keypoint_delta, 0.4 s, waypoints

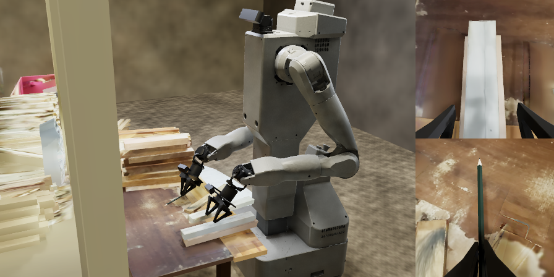R -115 918 1781, -46 69 -56, -78 -1 63, 6. L 17 893 1529, -59 74 -31, -45 1 89, 62. Camera 979, 0 34 94, 100 0 0

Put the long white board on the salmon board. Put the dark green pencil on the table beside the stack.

R462502428499498500508498491 L495500606498499506504502499
